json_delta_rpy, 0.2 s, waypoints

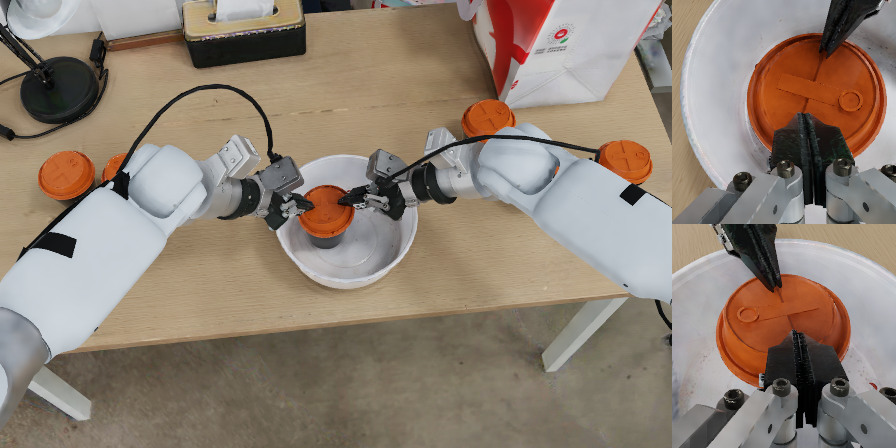R 655 -22 116, 27 73 -63, 94 -34 1, 0. L 656 31 111, 23 -61 -76, -94 -35 -1, 0. Camera 175 54 1004, 44 -6 -89, -13 -99 0

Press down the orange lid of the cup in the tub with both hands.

{"right": {"position": {"x": -3.5, "y": -1.9, "z": -12.6}, "rotation": {"roll": -0.6, "pitch": 0.5, "yaw": 0.0}}, "left": {"position": {"x": -6.6, "y": -0.1, "z": -10.5}, "rotation": {"roll": 0.3, "pitch": 0.6, "yaw": -0.3}}}
